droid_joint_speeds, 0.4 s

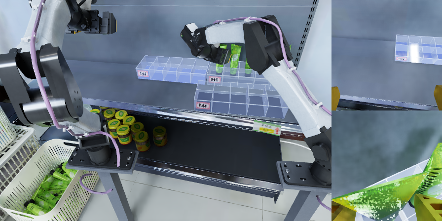R joints 40 147 128 -46 56 59, 517 -50 545, 72 -48 -50, -55 -84 1, 54. L joints 18 53 66 -47 15 11, 278 356 763, 84 0 -54, 0 -100 -1, 93. Camera -416 1 1016, 75 17 -64, 16 -98 -8

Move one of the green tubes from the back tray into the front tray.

[0.00, 0.01, 0.02, -0.01, 0.00, 0.00, 0.43, 0.00, 0.00, 0.00, 0.00, 0.00, 0.00, 0.00]
